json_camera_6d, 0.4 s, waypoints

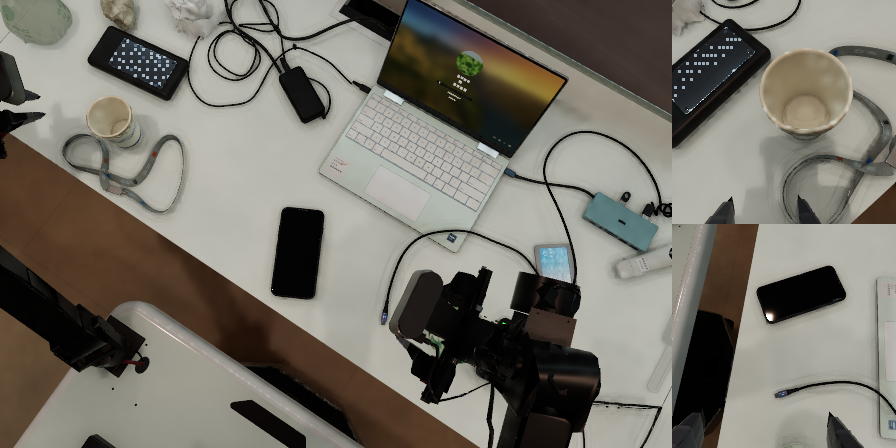R 102 121 715, -59 -12 80, 47 -86 21, 60. L -497 -194 915, 60 -14 79, 34 93 -10, 29. Camera 1007, 0 -22 -97
{"right": {"position": [0.102, 0.121, 0.715], "rotation": [-0.663, -0.498, -0.559, 0.465, -0.859, 0.213], "gripper": 0.060}, "left": {"position": [-0.497, -0.194, 0.915], "rotation": [0.720, -0.330, -0.610, 0.342, 0.934, -0.102], "gripper": 0.029}}

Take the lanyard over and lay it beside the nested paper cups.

{"done": true}
